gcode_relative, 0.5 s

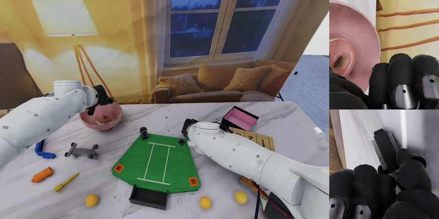R 629 -156 23, 37 -60 -71, -85 -53 0, 29, tips -57 -110 191, -45 -149 201, -50 -116 104, -25 -109 113, -14 -106 107. L 699 325 161, 32 56 -76, 87 -49 0, 85, tips -54 87 212, -40 192 217, -23 116 122, -2 110 119, 11 106 111. Camera 164 -9 619, 72 1 -69, 0 -100 -2

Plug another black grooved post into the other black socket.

T1 G91 G1 X-3.5 Y3.5 Z66.4 A11.3 B-0.3 C0.0 S0.0
T2 G91 G1 X0.0 Y0.0 Z0.0 A0.0 B0.0 C0.0 S87.2
